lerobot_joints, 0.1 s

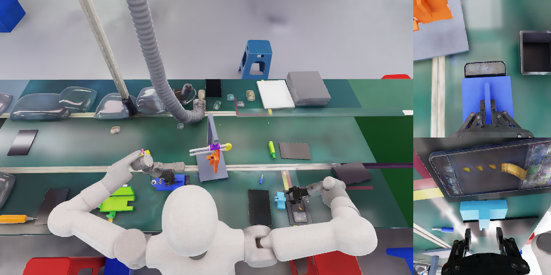R joints -10 112 -38 -79 -127 33 -62, 266 -498 79, 8 49 -87, -99 15 0, 42. L joints -87 61 87 -114 -40 42 -59, 349 116 150, 1 -49 -87, -100 0 -1, 8. Camera -97 -16 1244, 55 -3 -84, -4 -100 2
{"right_j1.pos": -10.1, "right_j2.pos": 111.8, "right_j3.pos": -38.0, "right_j4.pos": -79.5, "right_j5.pos": -127.3, "right_j6.pos": 33.5, "right_j7.pos": -61.8, "right_grip.pos": 59, "left_j1.pos": -86.5, "left_j2.pos": 61.4, "left_j3.pos": 86.9, "left_j4.pos": -113.9, "left_j5.pos": -39.9, "left_j6.pos": 42.3, "left_j7.pos": -59.1, "left_grip.pos": 11}

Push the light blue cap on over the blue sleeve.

{"right_j1.pos": -10.2, "right_j2.pos": 111.4, "right_j3.pos": -38.0, "right_j4.pos": -79.9, "right_j5.pos": -127.9, "right_j6.pos": 32.9, "right_j7.pos": -61.3, "right_grip.pos": 59, "left_j1.pos": -86.5, "left_j2.pos": 61.4, "left_j3.pos": 86.9, "left_j4.pos": -113.9, "left_j5.pos": -39.9, "left_j6.pos": 42.3, "left_j7.pos": -59.1, "left_grip.pos": 0}
